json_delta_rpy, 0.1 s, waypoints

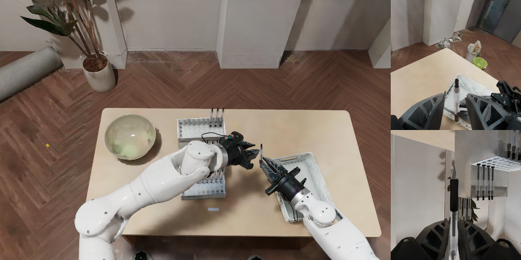R 555 -212 260, 77 61 -15, -62 78 0, 8. L 558 -164 335, 44 -75 -49, -75 -61 26, 23. Camera 68 8 1300, 50 2 -87, 6 -100 0

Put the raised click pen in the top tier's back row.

{"right": {"position": {"x": -0.2, "y": 0.4, "z": -0.6}, "rotation": {"roll": 0.0, "pitch": 0.3, "yaw": -0.3}, "grip": 0.00}, "left": {"position": {"x": 8.7, "y": -19.6, "z": -11.0}, "rotation": {"roll": 0.5, "pitch": -0.5, "yaw": 0.2}, "grip": 0.29}}
